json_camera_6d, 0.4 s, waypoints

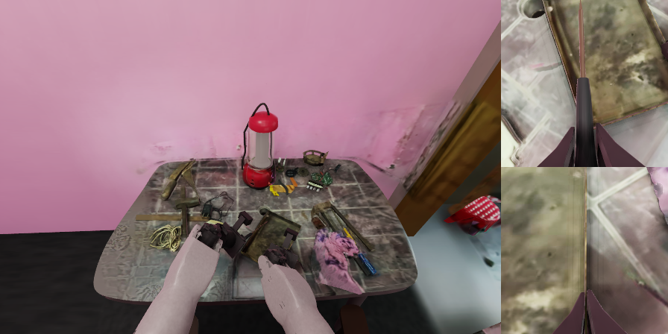R 130 331 921, 31 22 92, 85 36 -37, 2. L -33 264 884, 44 31 85, 66 52 -53, 18. Base. Camera 896, 1 -72 -69
{"right": {"position": [0.130, 0.331, 0.921], "rotation": [0.418, -0.905, 0.077, 0.854, 0.363, -0.373], "gripper": 0.002}, "left": {"position": [-0.033, 0.264, 0.884], "rotation": [0.607, -0.794, -0.026, 0.664, 0.525, -0.532], "gripper": 0.018}, "base": [0.000, 0.000, 0.000]}

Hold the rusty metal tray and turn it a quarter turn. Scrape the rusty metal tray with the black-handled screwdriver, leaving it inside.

{"right": {"position": [0.130, 0.329, 0.926], "rotation": [0.416, -0.907, 0.067, 0.853, 0.364, -0.373], "gripper": 0.026}, "left": {"position": [-0.035, 0.263, 0.884], "rotation": [0.610, -0.792, -0.026, 0.662, 0.528, -0.532], "gripper": 0.000}, "base": [0.000, 0.000, 0.000]}
